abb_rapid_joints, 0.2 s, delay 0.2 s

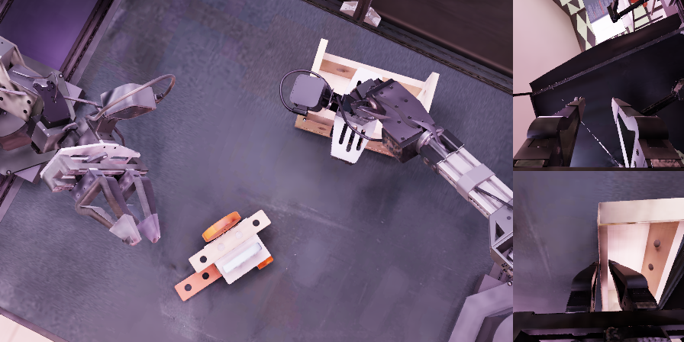R joints -29 22 6 7 54 -41, 214 -60 62, -2 17 -99, 99 12 0, 16. L joints -3 -33 44 47 -29 -113, -97 96 431, -38 -91 18, 32 -31 -90, 33. Camera -109 -52 1212, 16 8 -98, 43 -91 0
T_ROB_R: MoveAbsJ [-29.4,21.9,6.2,7.3,53.6,-41.0], vmax, fine, tool0;
T_ROB_R: g_MoveTo 15.5;
T_ROB_L: MoveAbsJ [-2.6,-33.4,44.2,47.5,-28.6,-113.1], vmax, fine, tool0;
T_ROB_L: g_MoveTo 33.2;

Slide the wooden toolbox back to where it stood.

T_ROB_R: MoveAbsJ [-29.3,21.9,5.0,7.1,54.9,-40.8], vmax, fine, tool0;
T_ROB_R: g_MoveTo 0.0;
T_ROB_L: g_MoveTo 34.0;
